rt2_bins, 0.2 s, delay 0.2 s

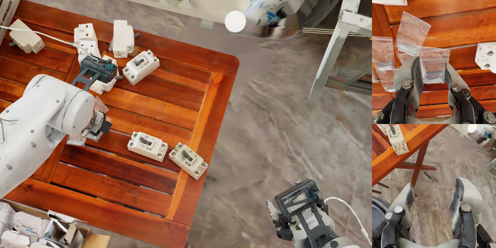R 411 -114 118, 60 60 -53, 71 -71 0, 53. L 471 291 47, 24 -3 -97, -12 -99 0, 31. Camera 157 -1 1104, 33 10 -94, 29 -96 0

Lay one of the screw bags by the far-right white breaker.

0 128 128 128 128 128 128 145 115 110 132 128 129 129 214
